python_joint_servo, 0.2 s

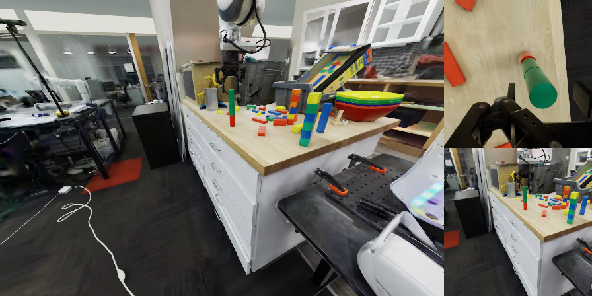R joints 3 23 17 -95 -4 117 30, 623 212 173, -3 3 -100, 17 98 3, 67. Camera -9 538 250, 82 -34 -47, -41 -91 -6
arm.servo_j([0.058, 0.403, 0.294, -1.666, -0.069, 2.046, 0.516])
arm.gripper.move(0.067)

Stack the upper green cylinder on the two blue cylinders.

arm.servo_j([0.071, 0.401, 0.284, -1.694, -0.108, 2.086, 0.533])
